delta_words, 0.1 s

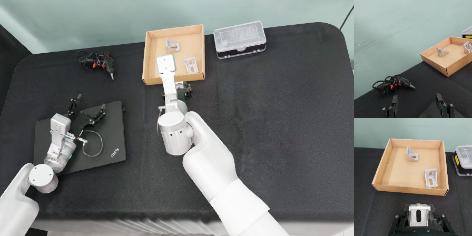R -169 781 490, -9 55 83, 100 3 9, 35. L -437 770 460, 34 13 93, 87 33 -36, 70. Camera 873, -19 88 44, 98 21 0

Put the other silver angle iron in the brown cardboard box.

R left 10 up 1 away 34 tipaway 3 ccw 3 close 15
